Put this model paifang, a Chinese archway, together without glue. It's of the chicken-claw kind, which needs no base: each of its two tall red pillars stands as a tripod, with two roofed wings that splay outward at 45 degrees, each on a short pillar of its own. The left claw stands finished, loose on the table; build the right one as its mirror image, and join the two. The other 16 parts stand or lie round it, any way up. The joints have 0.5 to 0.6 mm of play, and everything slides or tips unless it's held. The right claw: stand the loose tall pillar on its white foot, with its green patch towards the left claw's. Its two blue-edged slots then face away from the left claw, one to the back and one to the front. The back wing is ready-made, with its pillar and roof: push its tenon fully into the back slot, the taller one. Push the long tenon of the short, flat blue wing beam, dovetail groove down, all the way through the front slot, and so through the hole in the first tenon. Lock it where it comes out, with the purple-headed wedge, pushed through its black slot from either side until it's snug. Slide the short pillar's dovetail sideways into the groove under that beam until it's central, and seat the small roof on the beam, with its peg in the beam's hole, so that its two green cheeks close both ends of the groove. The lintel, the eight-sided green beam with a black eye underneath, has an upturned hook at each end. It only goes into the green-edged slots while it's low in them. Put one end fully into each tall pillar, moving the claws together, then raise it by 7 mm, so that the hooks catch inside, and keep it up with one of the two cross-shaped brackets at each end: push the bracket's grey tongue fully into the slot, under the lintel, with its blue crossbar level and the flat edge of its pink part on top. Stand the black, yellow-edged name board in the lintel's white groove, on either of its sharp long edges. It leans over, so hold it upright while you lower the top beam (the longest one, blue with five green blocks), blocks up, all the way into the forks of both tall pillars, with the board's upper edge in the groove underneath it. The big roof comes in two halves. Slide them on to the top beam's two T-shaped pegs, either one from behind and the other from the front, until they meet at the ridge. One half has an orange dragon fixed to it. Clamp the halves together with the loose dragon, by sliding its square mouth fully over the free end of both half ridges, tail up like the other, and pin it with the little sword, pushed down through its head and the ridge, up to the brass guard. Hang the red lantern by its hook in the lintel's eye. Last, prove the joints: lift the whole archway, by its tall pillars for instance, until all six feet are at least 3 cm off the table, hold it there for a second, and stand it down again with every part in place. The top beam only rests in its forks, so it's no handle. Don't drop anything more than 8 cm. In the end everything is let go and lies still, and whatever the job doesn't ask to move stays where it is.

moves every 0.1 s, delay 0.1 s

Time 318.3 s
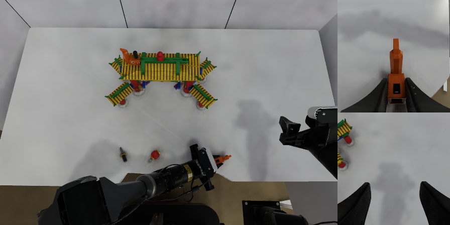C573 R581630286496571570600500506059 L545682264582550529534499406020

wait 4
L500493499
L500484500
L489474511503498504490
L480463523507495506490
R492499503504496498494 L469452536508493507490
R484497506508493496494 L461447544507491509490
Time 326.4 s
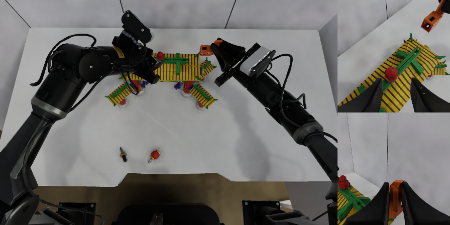C573 R530620330431499573573499569014 L494622324552572547570497428034

R486516494494498500490 L499498504
R488506498 L499497504
R493502501 L499497503
R497501502 L499497503
L499498502
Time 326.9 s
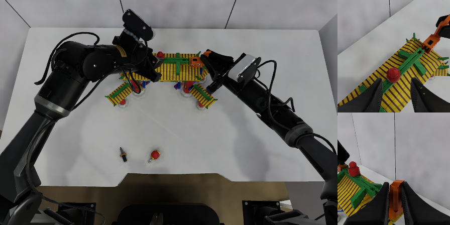C573 R525625329430503571571503570014 L493622325551572547570497429034

L499499502
hold
hold
hold
hold
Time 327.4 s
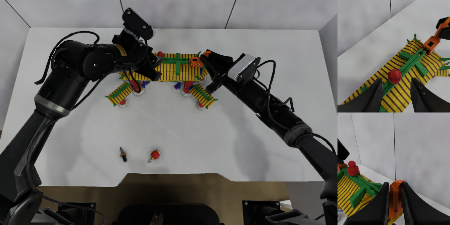C573 R525625329430503571571503570014 L493622325550572548571498429034

R500498500
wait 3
R499499500 L502504503
L504508506
R498498500 L508512510
R498498501501500501490 L512514513
L512511512
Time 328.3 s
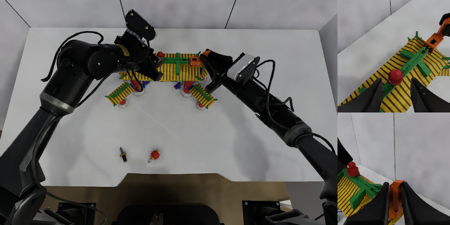C573 R525624329430503571571503570014 L495626327549574546571497429034

L510507509
L507501506503500499500
L505498505503500499500
L504496504503500499500
L503496503
